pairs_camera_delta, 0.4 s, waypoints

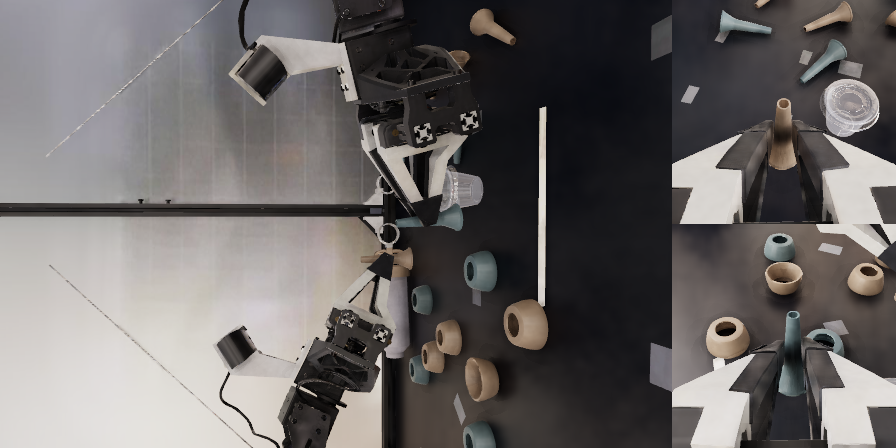R 70 -11 372, 24 93 29, -16 -25 95, 9. L 48 43 474, 41 -87 27, 6 -27 -96, 9. Camera 198, -99 0 -14

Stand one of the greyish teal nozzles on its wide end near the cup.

R: position x=+14 y=+14 z=-10 rotation rx=+0.0 ry=+0.1 rz=+4.1 grip=-9 | L: position x=+21 y=+4 z=+11 rotation rx=+0.6 ry=-2.3 rz=+0.6 grip=-9
